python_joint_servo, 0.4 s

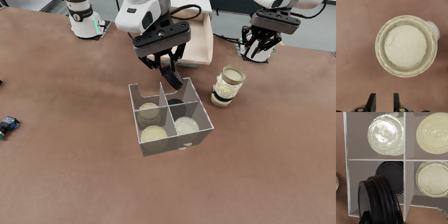R joints 44 31 -5 -80 21 117 11, 530 -3 238, -9 27 -96, 34 -89 -29, 35. L joints -17 -19 -16 -145 -6 126 -13, 359 302 225, -1 0 -100, -24 -97 1, 24. Camera 932 5 567, -59 2 -81, -9 99 9
right.servo_j([0.768, 0.546, -0.096, -1.398, 0.360, 2.035, 0.184])
right.gripper.move(0.035)
left.servo_j([-0.304, -0.324, -0.271, -2.529, -0.101, 2.206, -0.234])
left.gripper.move(0.024)

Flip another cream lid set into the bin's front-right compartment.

right.servo_j([0.760, 0.583, -0.079, -1.342, 0.396, 2.015, 0.202])
right.gripper.move(0.000)
left.servo_j([-0.301, -0.315, -0.274, -2.515, -0.087, 2.213, -0.247])
